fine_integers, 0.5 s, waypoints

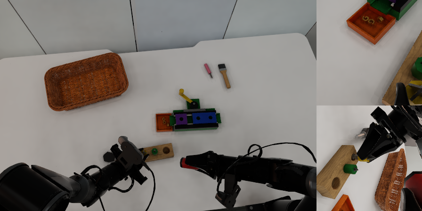R 163 -70 203, 33 83 -44, 22 39 89, 26. L 232 63 69, 43 -62 -65, -82 -57 0, 20. Camera 76 34 846, 38 -6 -92, -14 -99 0
16321,-6957,20340,5571,24777,15582,2573,23188,6262,6863,22602,-11762,10363,1969

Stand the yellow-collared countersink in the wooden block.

16327,-6933,20365,5566,24779,15584,0,23421,6199,4919,22628,-11659,10453,0
